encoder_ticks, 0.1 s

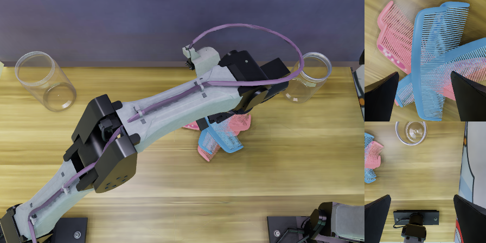R joints -12 86 110 -88 -6 -10, 274 -357 308, 44 0 -90, -2 -100 -1, 87. L joints -61 142 132 -81 -30 -91, 279 -79 67, 43 26 -87, 51 -86 -1, 72. Camera 2 -1 717, 36 -1 -93, -1 -100 1
1909,3028,3298,1050,1984,1939,87,1355,3659,3546,1126,1708,1008,72

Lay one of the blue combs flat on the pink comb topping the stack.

1909,3028,3298,1050,1984,1939,87,1362,3611,3498,1176,1737,1028,73
